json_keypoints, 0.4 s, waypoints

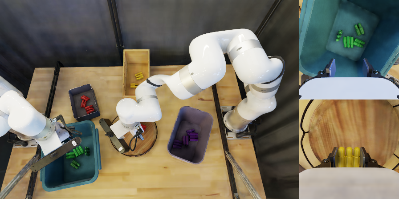R -57 -17 83, 0 -2 -100, 81 59 -1, 42. L -114 281 173, 0 0 -100, -53 85 0, 58. Camera -320 -88 991, 43 0 -90, -4 -100 -1
{"right": {"points": [-57.0, -14.4, 203.3, -82.3, -34.9, 83.7, -32.2, 1.6, 82.9]}, "left": {"points": [-113.8, 281.0, 292.5, -134.7, 314.0, 172.5, -93.0, 248.1, 172.5]}}

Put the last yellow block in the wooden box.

{"right": {"points": [27.1, -15.5, 294.6, 18.0, -21.5, 174.7, 35.4, -11.6, 174.6]}, "left": {"points": [-113.7, 281.1, 292.6, -134.8, 314.3, 172.6, -92.8, 247.7, 172.6]}}
